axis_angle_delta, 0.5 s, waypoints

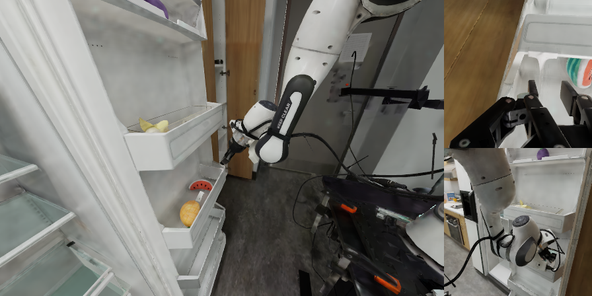R 641 -179 149, 55 -14 -82, 0 99 -17, 32. Camera 412 369 521, 35 -82 -45, -92 -38 -3

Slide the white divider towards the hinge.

position: 4.2 -0.9 -4.4; rotation: 0.41 -0.85 -0.34 3.4; gripper: 3.1
